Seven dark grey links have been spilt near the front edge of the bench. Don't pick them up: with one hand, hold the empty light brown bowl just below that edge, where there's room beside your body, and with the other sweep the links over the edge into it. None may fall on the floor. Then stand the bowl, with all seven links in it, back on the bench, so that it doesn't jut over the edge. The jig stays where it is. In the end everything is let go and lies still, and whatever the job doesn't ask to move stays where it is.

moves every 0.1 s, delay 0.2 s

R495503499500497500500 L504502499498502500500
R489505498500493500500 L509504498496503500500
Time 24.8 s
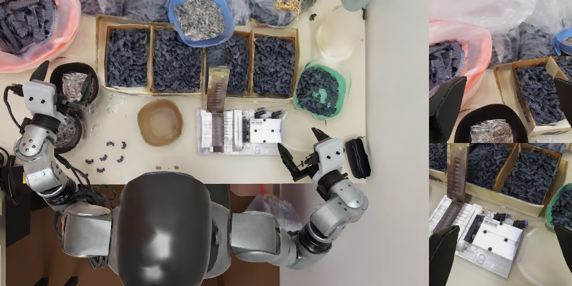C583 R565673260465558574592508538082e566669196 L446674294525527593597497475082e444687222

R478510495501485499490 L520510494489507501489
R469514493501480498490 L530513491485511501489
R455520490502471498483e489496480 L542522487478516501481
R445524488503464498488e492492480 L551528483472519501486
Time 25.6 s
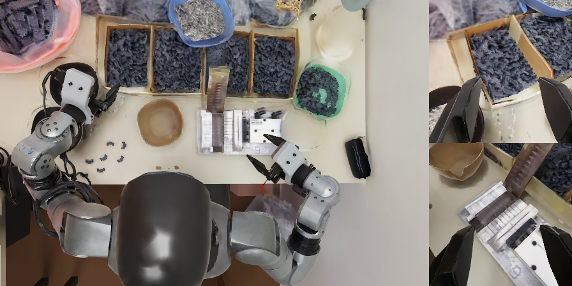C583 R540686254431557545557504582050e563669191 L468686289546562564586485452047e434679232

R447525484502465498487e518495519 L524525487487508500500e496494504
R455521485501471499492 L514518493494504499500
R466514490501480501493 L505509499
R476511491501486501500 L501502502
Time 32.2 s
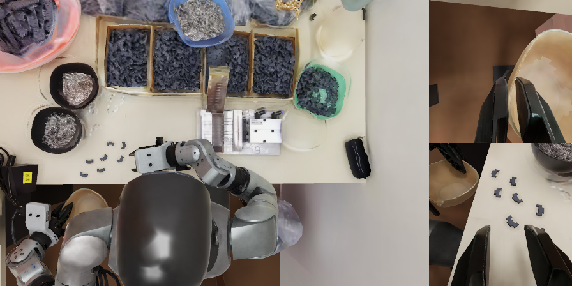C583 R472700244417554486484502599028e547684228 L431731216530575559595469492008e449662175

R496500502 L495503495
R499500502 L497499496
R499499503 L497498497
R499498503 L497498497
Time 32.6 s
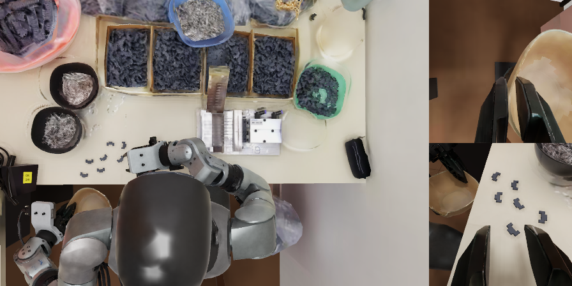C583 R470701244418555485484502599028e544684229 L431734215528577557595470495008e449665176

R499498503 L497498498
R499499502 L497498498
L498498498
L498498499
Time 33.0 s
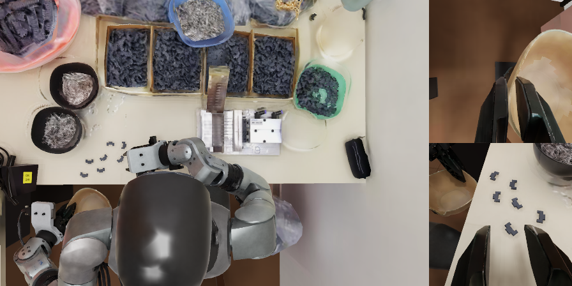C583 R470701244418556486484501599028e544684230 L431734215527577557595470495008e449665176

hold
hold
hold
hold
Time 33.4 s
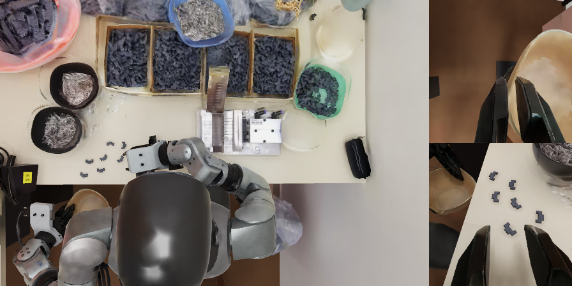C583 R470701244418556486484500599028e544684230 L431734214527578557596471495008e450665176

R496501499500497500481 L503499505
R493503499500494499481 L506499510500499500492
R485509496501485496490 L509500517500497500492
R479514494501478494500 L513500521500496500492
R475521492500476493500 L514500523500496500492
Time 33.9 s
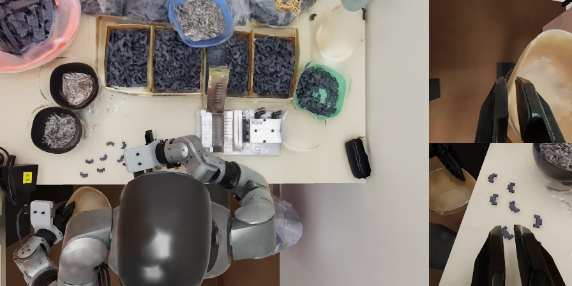C583 R467701245420557482477498597008e541683234 L431733218526578558596472496008e450665176

R476526491499477493500 L515499524500496499492
R483525493498485495500 L513500520499497499492
R491522496498492496500 L512500519500497499492
R497512498497498498500 L508501512
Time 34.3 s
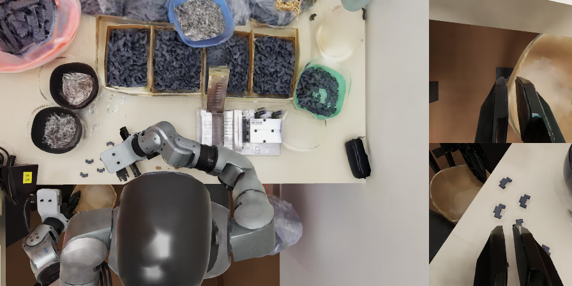C583 R458708243432564464451497587008e532680241 L435732225523578558596472500008e451665175

R499504499 L506501507
L504501503
L503501503
L503501503
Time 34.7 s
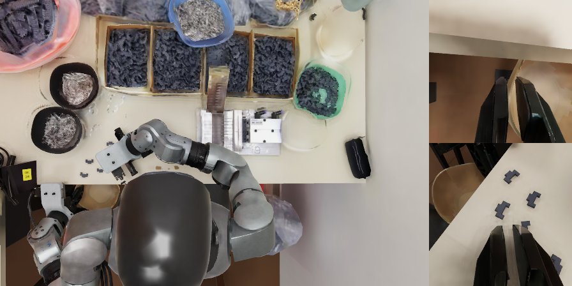C583 R457712242434565461449499586008e530679242 L436733227522578558596472501008e452666176

L503500503
L502500502
L501500502
hold
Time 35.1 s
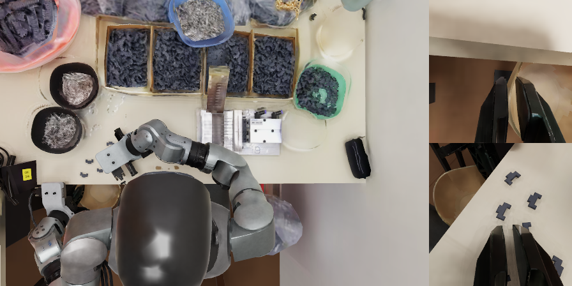C583 R457712242434564461449500586008e530679242 L437733228522578559596472501008e452666176

hold
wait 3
R500503500500499500500
R499505499
R499508498500498500500
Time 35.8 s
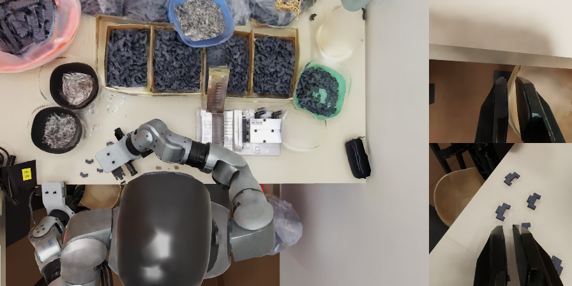C583 R457712242434564461449500586008e530679242 L437733228522578559596471501008e452666176

R499508496501497500500
R499509496501496500500
R499508496501497500500
R500507497
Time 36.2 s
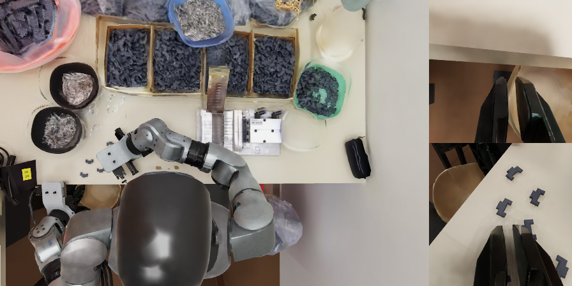C583 R457714242435563459447500585008e529679242 L437733228522578559596471501008e452666176

R502506498
R502506498
R502506498
R503506499
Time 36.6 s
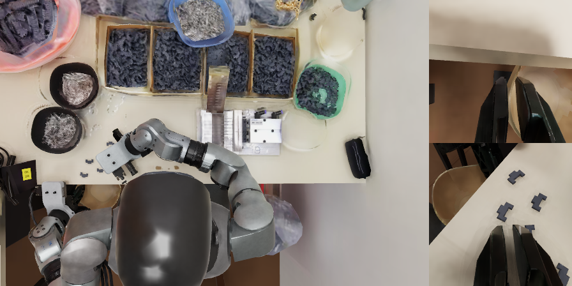C583 R456714241434562458445499584007e529678243 L437733228522578559596471501008e452666176

R503506499
R503506499
R502505500
R502504500
R502504500
R503504500
R503504500
R502504500
R502504500
R503504500
R503504500
R502504501
R502504500e504492512
R503504500e507483523
R503504499e506476529
R503504497497501499500e502473527
R503505498498501498500e498469527
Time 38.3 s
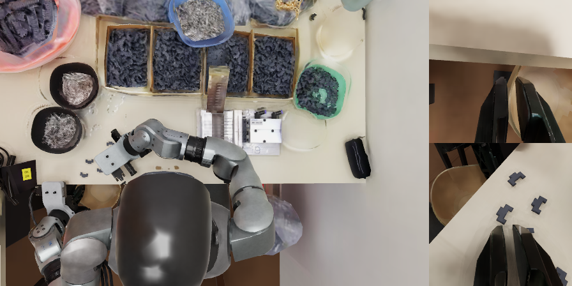C583 R456714241435563458444497583007e529674248 L437733228522578559596471501008e452666176

R504506499497502498500e493467524
R504505502499502498500e489464523
R504504506500503498500
R505505509500504497500
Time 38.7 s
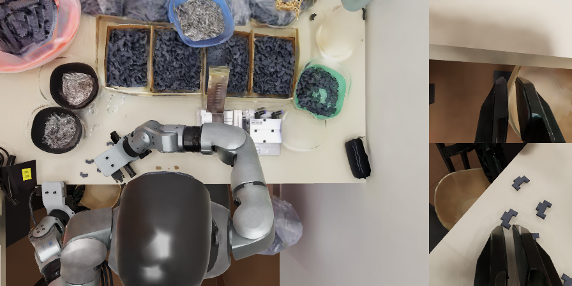C583 R455714239435561455442498581007e528666255 L437733228522578559596471501008e452666176

R503503511501504498500
R503502513503504498500
R503502513503504498500
R502502512503503498500
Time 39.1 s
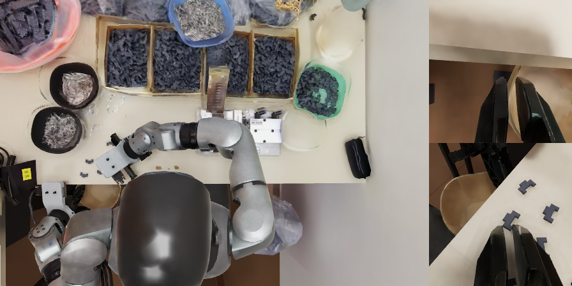C583 R455714238434560454443500582007e527663257 L437733228522578559596471501008e452666176

R502502512503503498500
R503502513503503497500
R503502513503503497500
R503502513503504497500
R503503513503503497500
R503502513504503498500
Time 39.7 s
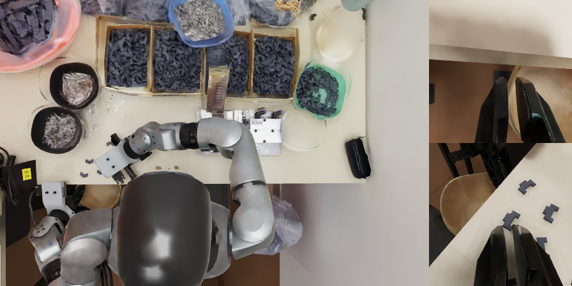C583 R455714238434560454443500582007e527663257 L437733228522578559596471501008e452666176

R503503513504503498500
R502502512504503498500
R501503506503502498500
R499504500503500498500
R497504498503500497500
R496504497504499497500
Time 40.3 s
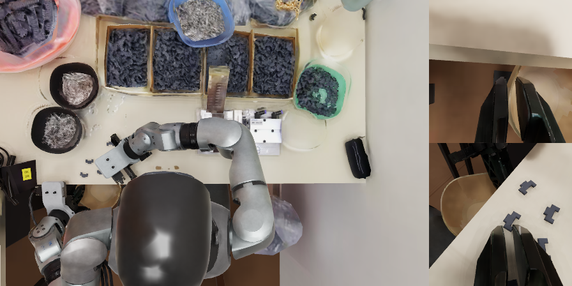C583 R455714237434559453442500582007e526663257 L437733228522578559596471501008e452666176

R494504497504500497500
R493504495504499498500
R490504492504498498500
R489505490505498498500
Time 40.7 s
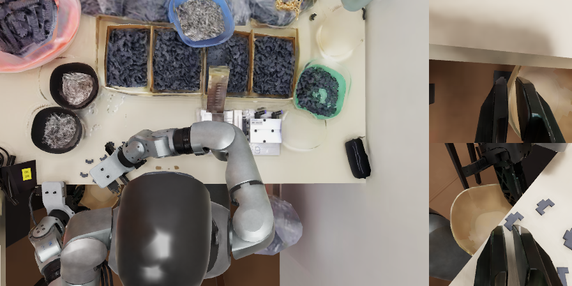C583 R452714230437559450438501578007e522664255 L437733228522578559596471501008e452666176

R493499501505500498500
R497490514505503499500
R492481524503512502521
R484476526501520505521
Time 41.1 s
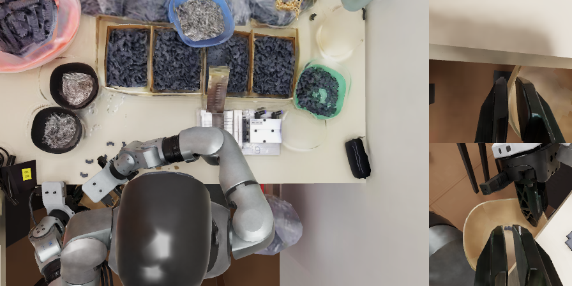C583 R451715225442563448434502575007e519664254 L437733228522578559596471501008e452666176

R477483525499529508511
R474491525498534510500
R481499522499529508500
R487501519501520506500
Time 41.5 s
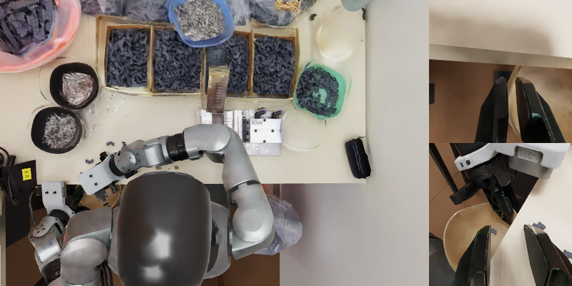C583 R445711231426558465459502591027e521665254 L437733228522578559596471501008e452666176

R492499514503511503500
R495497512503506502500
R497497510504503501500
R498497509503502501500
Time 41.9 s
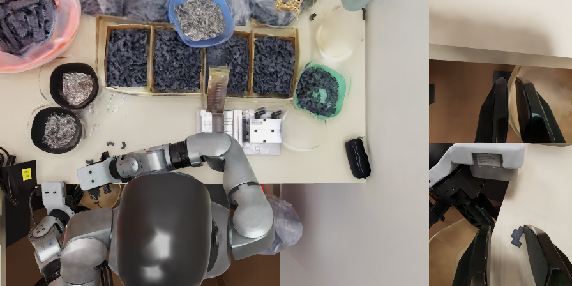C583 R442713233419554477474502596027e522670251 L437733228522578559596471501008e452666176

R498497509503502501500
R498496508503502501500
R499497507502502501500
R499498505
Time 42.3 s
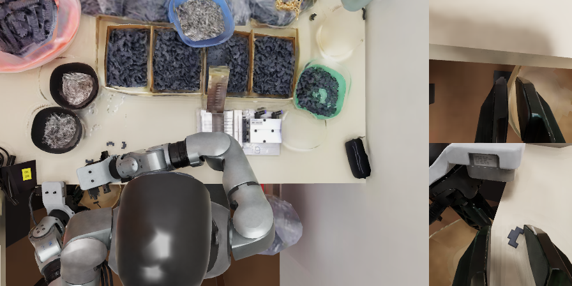C583 R442712234419554478474500597027e522669252 L437733228522578559596471501008e452666176

R500498502
R500499502
hold
hold
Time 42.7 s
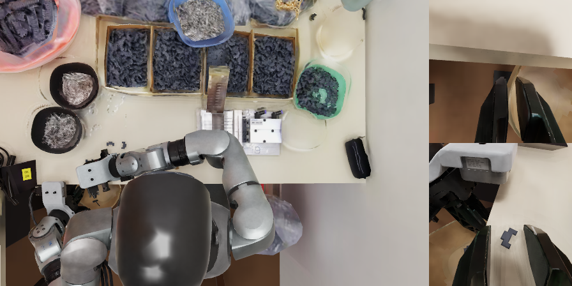C583 R442712235418554480476499597027e521668253 L437733228522578559596471501008e452666176

hold
R496504499500496500500
R492509498500492500500
R494512501501493500500
R498513504502497499500
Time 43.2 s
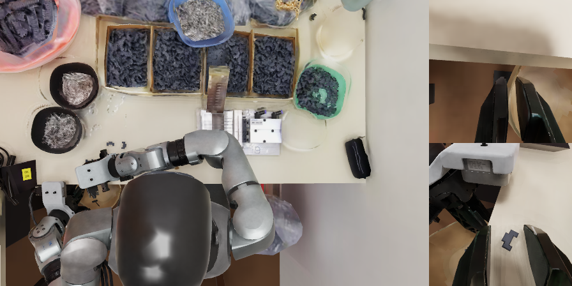C583 R440713234419553475471501596027e520668252 L437733228522578559596471501008e452666176

R502509497
R505507490
R508507485
R509506481
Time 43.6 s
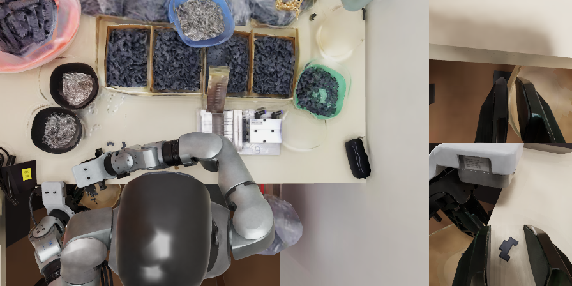C583 R439714234419552474470499595027e518668251 L437733228522578559596471501008e452666176

R511506478500497498500
R512506476500496498500
R510499485501497498500
R507492495501498497500
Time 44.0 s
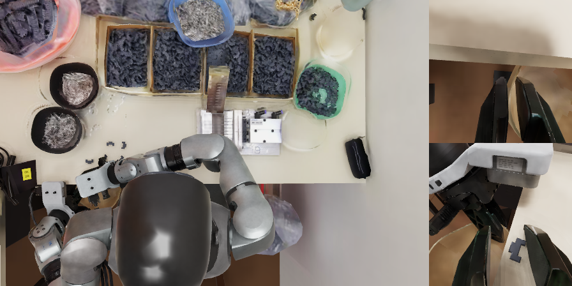C583 R442714227419552473468500595027e520669251 L437733228522578559596471501008e452666176

R505485512500502498500
R502479523499506500500
R503487537499510501500
R503495544499513501500
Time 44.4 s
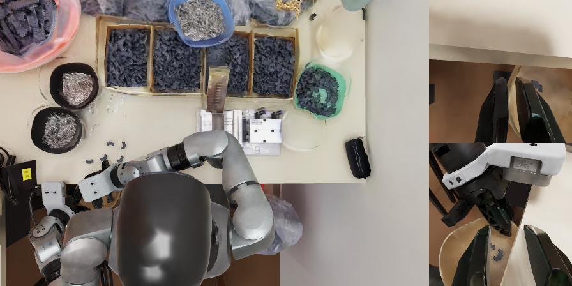C583 R444711230420555474469499595027e522667253 L437733228522578559596471501008e452666176

R502503537499512501500
R501507526499509501500
R500506513499505500500
R500503508
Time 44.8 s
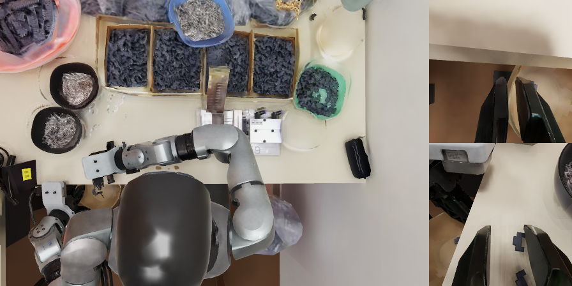C583 R445711242418554484481500598027e525666255 L437733228522578559596471501008e452666176

R500501504
R500500502
R500500502
R499500502
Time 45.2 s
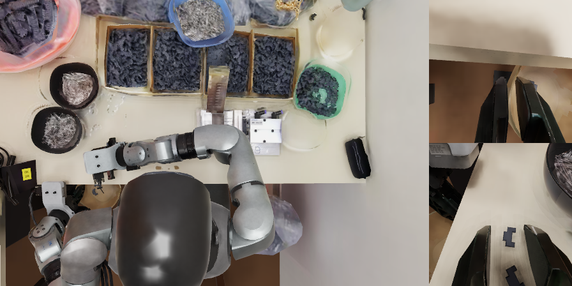C583 R445711243417554486483500599027e526666255 L437733228522578559596471501008e452666176

hold
hold
hold
hold
R499505500
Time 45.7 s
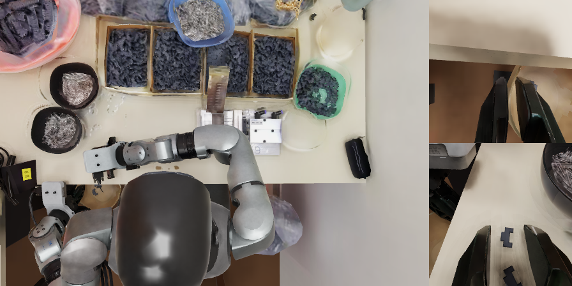C583 R445712244417554486484500599027e525667254 L437733228522578559596471501008e452666176

R497510500
R497512500
R499512500
R501508495
R504507490
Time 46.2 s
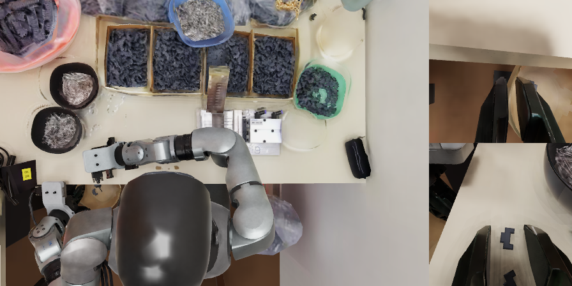C583 R444714244416553486484500599027e524668253 L437733228522578559596471501008e452666176

R506507484
R507507479500498498500
R507507477500496498500
R508507474500494497500
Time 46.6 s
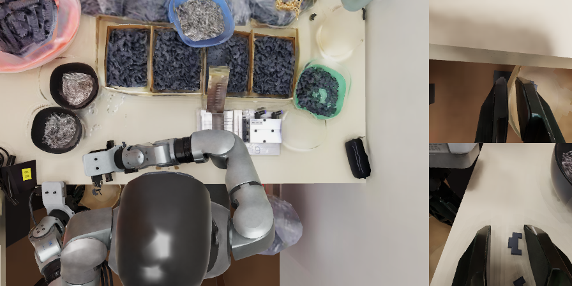C583 R443714241415552487485499599027e524669252 L437733228522578559596471501008e452666176

R509507472500492497500
R510507469500491497500
R511506468500490497500
R512506468500490497500
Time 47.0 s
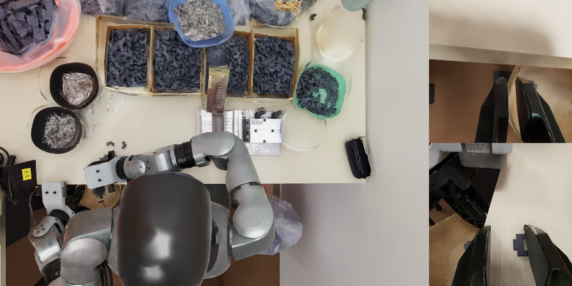C583 R445714233416552482478499598028e525670252 L437733228522578559596471501008e452666176

R510499480500492497500
R508492492500496497500
R512485506500499497482
R515479514499502498482
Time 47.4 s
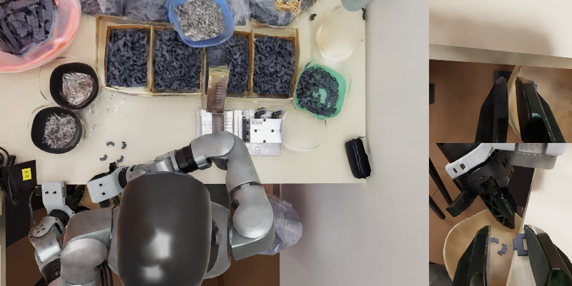C583 R448714226420555475469498595028e526669253 L437733228522578559596471501008e452666176

R529485525499504497491
R539491531499506495500
R543497534500507495500
R541498530500506495500
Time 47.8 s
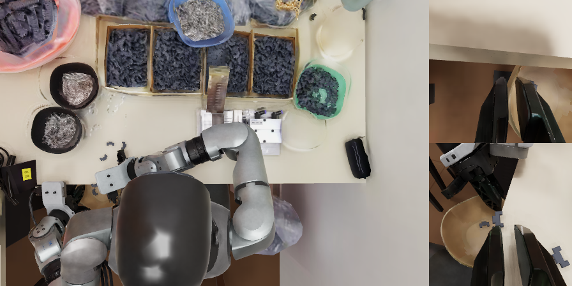C583 R458710237422559481476498597010e534663257 L437733228522578559596471501008e452666176

R529502521499504496500
R518506513499503497500
R507505504
R505504504
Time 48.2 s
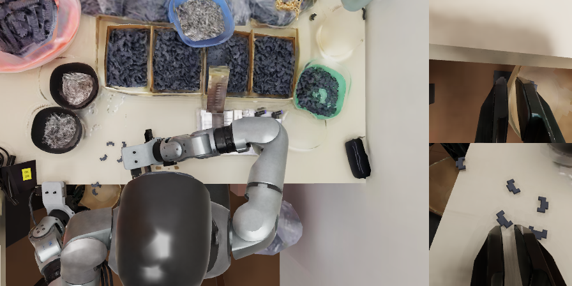C583 R469710246424563486482499598010e544659259 L437733228522578559596471501008e452666176

R503502501
R503502500
R502501500
R502501500
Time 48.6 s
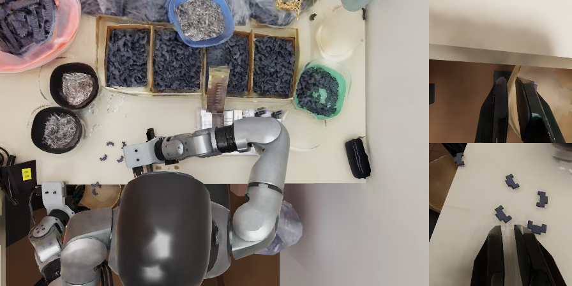C583 R470711247424564487483500598010e545659258 L437733228522578559596471501008e452666176

hold
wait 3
R499505501
R498510502
R496513502
